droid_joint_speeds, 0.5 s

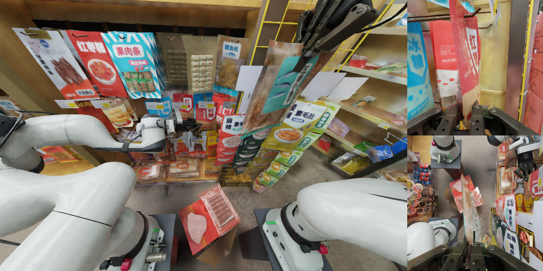R joints 4 -45 9 -110 17 67 -76, 214 -152 1162, -1 17 -99, 100 4 0, 4. L joints -103 -80 99 -146 -46 170 139, 495 34 779, 26 -96 -10, -97 -26 -1, 15. Camera -61 72 1217, 72 -6 -70, -5 -100 3

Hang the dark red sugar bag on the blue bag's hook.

[0.00, 0.00, 0.00, 0.00, 0.00, 0.00, 0.00, 1.00, 0.00, 0.00, 0.00, 0.00, 0.00, 0.00, 0.00, 1.00]
